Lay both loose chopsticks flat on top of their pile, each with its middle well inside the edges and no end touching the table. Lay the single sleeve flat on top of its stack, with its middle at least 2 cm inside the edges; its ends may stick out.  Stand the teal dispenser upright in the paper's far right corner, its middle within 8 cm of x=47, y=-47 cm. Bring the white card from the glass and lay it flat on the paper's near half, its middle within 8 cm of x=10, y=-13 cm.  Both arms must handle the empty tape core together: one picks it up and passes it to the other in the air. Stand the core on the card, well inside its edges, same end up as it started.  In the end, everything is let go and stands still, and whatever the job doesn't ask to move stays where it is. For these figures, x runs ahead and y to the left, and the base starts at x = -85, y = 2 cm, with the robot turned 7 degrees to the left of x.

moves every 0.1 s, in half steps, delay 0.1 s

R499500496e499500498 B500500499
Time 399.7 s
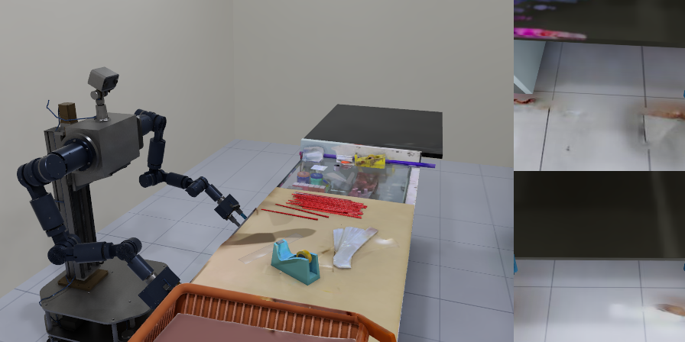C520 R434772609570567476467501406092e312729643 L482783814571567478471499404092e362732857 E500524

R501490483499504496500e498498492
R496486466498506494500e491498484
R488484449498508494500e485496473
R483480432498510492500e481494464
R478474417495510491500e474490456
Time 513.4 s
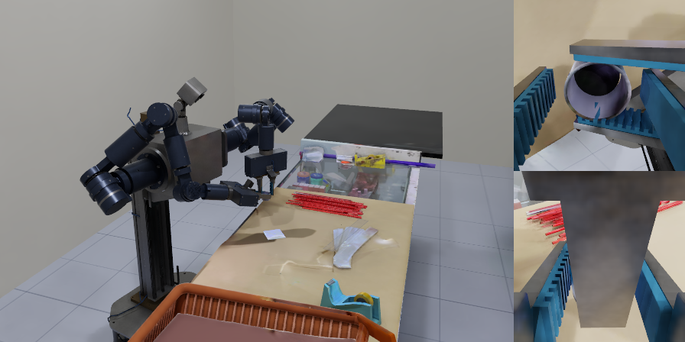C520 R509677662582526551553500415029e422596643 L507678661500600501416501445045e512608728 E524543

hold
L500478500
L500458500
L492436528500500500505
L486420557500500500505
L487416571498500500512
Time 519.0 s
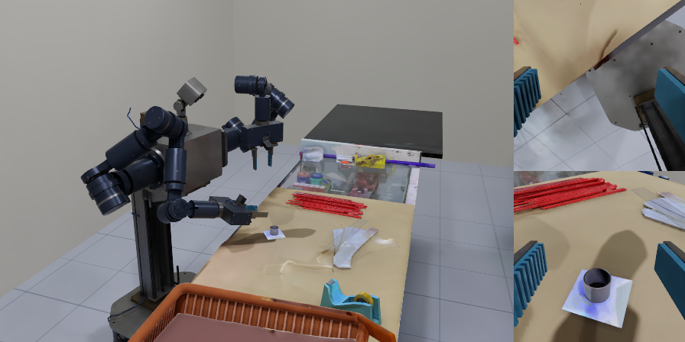C520 R503676622581526552555499416059e432601623 L504654676500600500416500446061e512596740 E524543

hold
hold
hold
hold
hold
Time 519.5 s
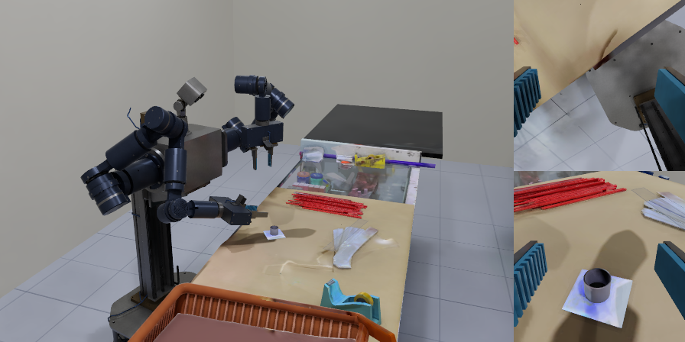C520 R503676622581526552555499416059e432601623 L504654676500600500416500446061e512596740 E524543

done
